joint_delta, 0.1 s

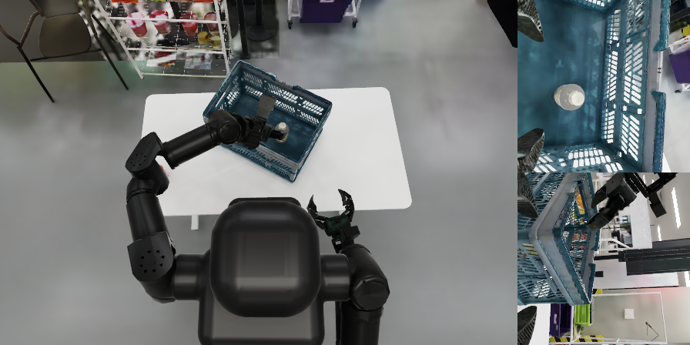R joints 57 0 -7 -122 -10 -21 23, 301 -217 277, 97 25 -7, 25 -97 -6, 95. L joints -68 25 -80 -88 110 41 53, 550 -25 256, 51 -23 -83, -41 -91 0, 95. Camera 11 -5 1392, 29 2 -96, 1 -100 -2

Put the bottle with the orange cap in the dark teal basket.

L500568549391562529570500
